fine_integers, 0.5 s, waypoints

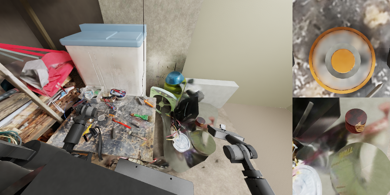R 628 -392 73, 75 1 -66, -3 -100 -4, 86. L 462 628 19, 24 40 -88, 86 -51 0, 72. Base. Head 16 44. Camera 147 21 745, 69 19 -70, 27 -96 0
62769,-39236,7312,-28420,660,-12781,8600,46187,62832,1898,-24627,-14113,-6166,7173,0,0,0,2775,7653

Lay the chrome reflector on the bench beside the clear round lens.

62766,-39243,7310,-28420,661,-12781,8600,45455,58316,8987,-26011,-12540,-5674,7208,0,0,0,2763,7645
